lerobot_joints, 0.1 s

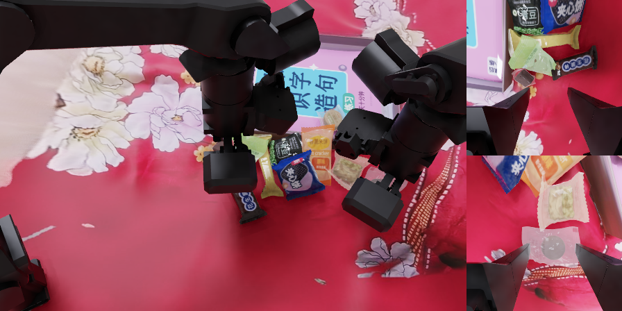R joints -13 92 56 -55 0 -27, 211 -166 37, -2 -2 -100, 88 -47 -1, 58. L joints 6 106 80 -66 0 29, 218 64 70, -2 3 -100, -98 -22 2, 50. Camera -50 10 549, 48 7 -87, 15 -99 0
{"right_j1.pos": -12.9, "right_j2.pos": 92.3, "right_j3.pos": 55.9, "right_j4.pos": -55.4, "right_j5.pos": 0.4, "right_j6.pos": -27.1, "right_grip.pos": 67, "left_j1.pos": 6.0, "left_j2.pos": 105.7, "left_j3.pos": 79.8, "left_j4.pos": -66.2, "left_j5.pos": 0.1, "left_j6.pos": 29.0, "left_grip.pos": 58}

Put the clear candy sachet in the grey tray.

{"right_j1.pos": -16.0, "right_j2.pos": 97.3, "right_j3.pos": 69.0, "right_j4.pos": -63.1, "right_j5.pos": 0.7, "right_j6.pos": -33.7, "right_grip.pos": 63, "left_j1.pos": 0.9, "left_j2.pos": 105.3, "left_j3.pos": 79.5, "left_j4.pos": -66.2, "left_j5.pos": -0.6, "left_j6.pos": 48.9, "left_grip.pos": 62}
